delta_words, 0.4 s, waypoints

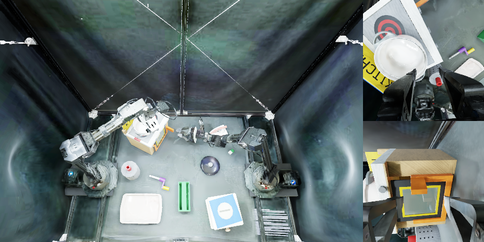R -3 1144 481, -95 12 28, 12 99 -4, 58. L -158 956 428, 0 100 -1, 59 -1 -81, 41. Camera 1231, 1 90 44, 100 -1 0

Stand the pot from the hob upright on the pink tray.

R left 1 up 8 away 3 tipaway 1 tipleft 1 close 1 L left 2 down 30 away 1 tipaway 1 close 1
